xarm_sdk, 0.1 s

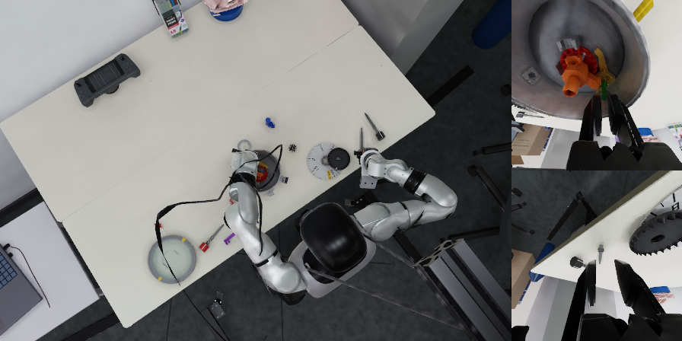R 169 -294 56, 36 -26 -90, 60 80 1, 24. L 343 11 79, 16 -23 -96, 81 58 -1, 7. Camera 76 163 1440, 17 -10 -98, -56 -83 -1
right.set_servo_cartesian([168.9, -294.3, 56.1, 179.2, 26.3, 142.9])
right.set_gripper_position(245)
left.set_servo_cartesian([342.7, 10.8, 78.8, -179.5, 16.3, 125.7])
left.set_gripper_position(70)

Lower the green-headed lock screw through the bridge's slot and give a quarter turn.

right.set_gripper_position(239)
left.set_servo_cartesian([342.6, 10.7, 78.8, -179.5, 16.3, 125.7])
left.set_gripper_position(204)
